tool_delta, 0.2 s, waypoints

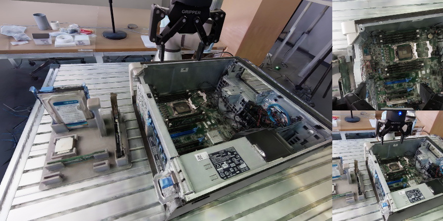R 53 160 327, 2 100 4, 98 -3 20, 88. Camera 416, 9 72 69, 99 -12 0

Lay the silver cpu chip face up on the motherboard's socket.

R475423497
